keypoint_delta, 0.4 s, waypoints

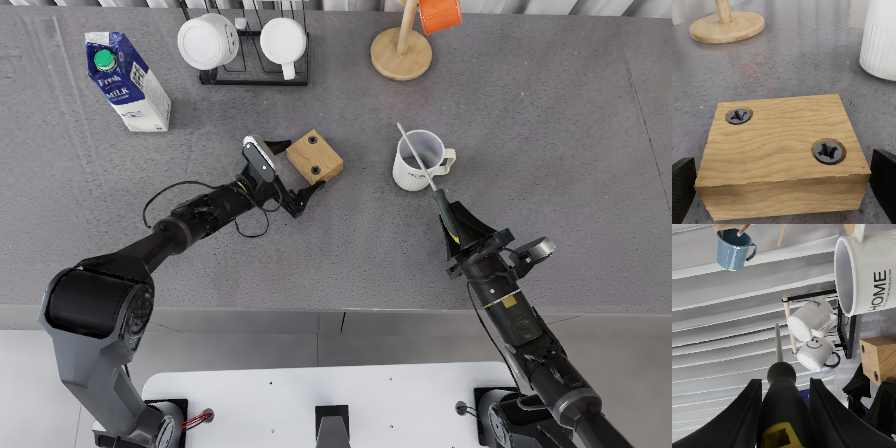R 183 624 225, -43 -1 90, -16 98 -7, 27. L -60 754 374, 72 35 59, 63 2 -78, 99. Camera 789, 1 94 33, 100 -1 0

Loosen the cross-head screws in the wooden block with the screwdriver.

R501501500497530500505476503 L517508514500487509501496499
